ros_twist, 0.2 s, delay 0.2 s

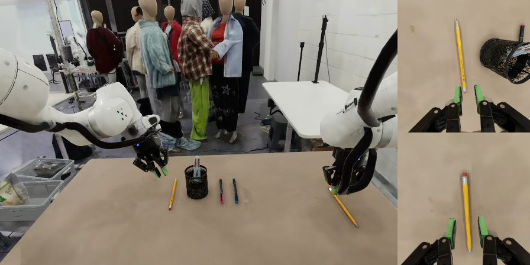R 481 -487 49, 0 1 -100, 1 -100 -1, 31. L 525 112 106, 0 -35 -94, 0 -94 35, 19. Camera -148 -82 579, 90 7 -43, 5 -100 -7

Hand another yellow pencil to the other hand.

right_twist: {linear: {x: -0.004, y: 0.003, z: 0.001}, angular: {x: 0.01, y: 0.01, z: 0.00}}
right_gripper: {position: 0.031}
left_twist: {linear: {x: 0.004, y: -0.005, z: -0.002}, angular: {x: -0.02, y: -0.01, z: 0.00}}
left_gripper: {position: 0.019}
